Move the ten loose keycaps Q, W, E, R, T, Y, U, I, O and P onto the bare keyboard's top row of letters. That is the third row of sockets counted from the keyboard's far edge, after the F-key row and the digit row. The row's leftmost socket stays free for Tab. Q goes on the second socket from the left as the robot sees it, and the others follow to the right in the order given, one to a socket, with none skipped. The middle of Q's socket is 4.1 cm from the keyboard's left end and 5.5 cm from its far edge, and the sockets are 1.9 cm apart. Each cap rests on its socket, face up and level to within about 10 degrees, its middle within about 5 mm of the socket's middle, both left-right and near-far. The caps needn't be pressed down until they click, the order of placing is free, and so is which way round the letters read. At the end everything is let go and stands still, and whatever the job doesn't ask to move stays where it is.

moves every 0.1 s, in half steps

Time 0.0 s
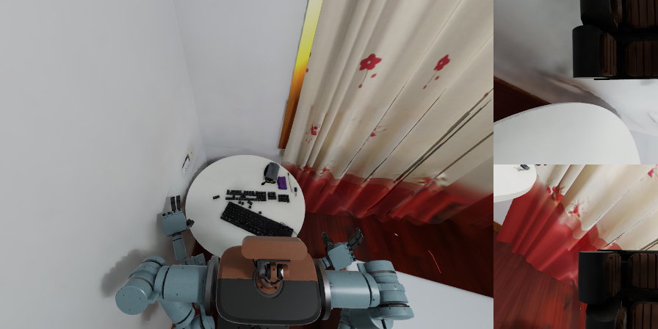C550 R622757347501562578400502499145e616753270 L415755373496596529434476571147e463736257

L503502503e499500502
L512506512499504502500e501502507
L530512521497510503500e503504514
L545516532497512503500e503506519
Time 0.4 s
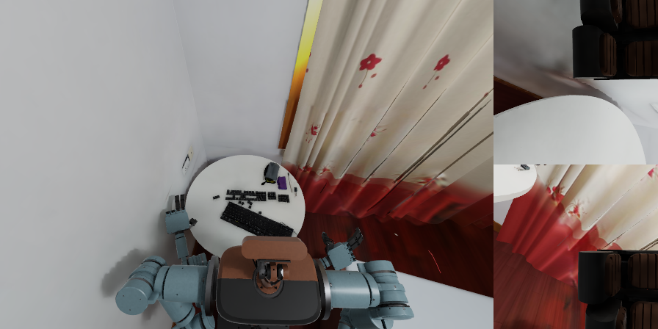C550 R622757347501562578400502499145e616753270 L420757377496596528438476575147e463736259

L558520542496516505500e504508526
L576522550495522507500e504508532
L595524553494526508500e505508535
L609522555494530508500e503508538
